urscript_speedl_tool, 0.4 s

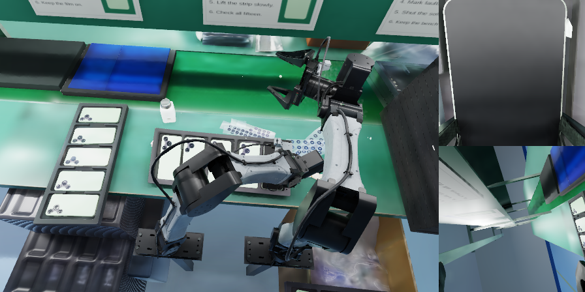R 157 468 501, -83 6 55, -7 98 -21, 98. L 195 775 371, 1 84 54, 100 4 -9, 70. Camera 832, 1 86 51, 100 -1 0

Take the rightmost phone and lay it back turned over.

speedl(in_tool([0.000, 0.000, 0.000, 0.00, 0.00, 0.00]), a=5) # right
rq_move(0) # right
speedl(in_tool([-0.001, 0.000, 0.001, 0.01, -0.02, -0.01]), a=5) # left
rq_move(39) # left
